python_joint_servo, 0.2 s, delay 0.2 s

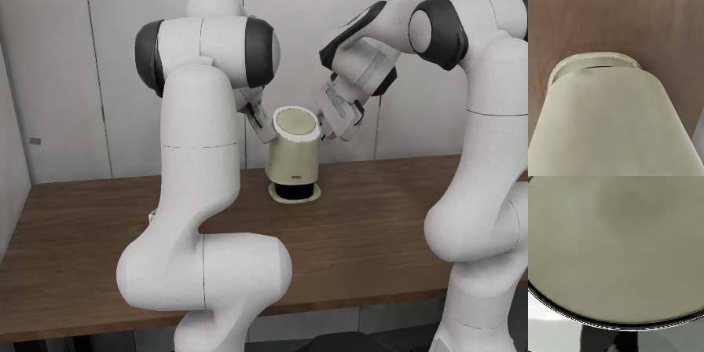R joints 5 10 -4 -121 45 132 -73, 590 -170 164, 15 52 -84, 99 -7 14, 62. L joints -13 16 -8 -111 -38 137 -34, 595 -30 179, 8 -52 -85, 99 -6 12, 64. Camera -704 366 782, 84 -25 -47, -28 -96 0
right.servo_j([0.092, 0.174, -0.074, -2.105, 0.790, 2.298, -1.272])
right.gripper.move(0.062)
left.servo_j([-0.218, 0.287, -0.146, -1.934, -0.670, 2.387, -0.590])
left.gripper.move(0.064)

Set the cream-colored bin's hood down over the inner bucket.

right.servo_j([0.093, 0.211, -0.070, -2.110, 0.792, 2.294, -1.286])
right.gripper.move(0.063)
left.servo_j([-0.221, 0.329, -0.167, -1.943, -0.701, 2.416, -0.565])
